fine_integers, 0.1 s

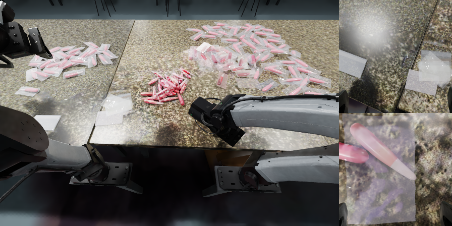R 180 -202 36, 38 -39 -84, -70 -71 1, 90. L 233 406 314, 46 19 -87, 39 -92 1, 98. Camera -90 0 548, 55 3 -83, 4 -100 -2
18012,-20208,3569,26015,-10556,7710,8969,23293,40595,31392,-28875,-5952,-7688,9807

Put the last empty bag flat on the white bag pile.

18998,-20468,2201,26106,-10209,8047,9030,23304,40573,31396,-28886,-5934,-7698,9820
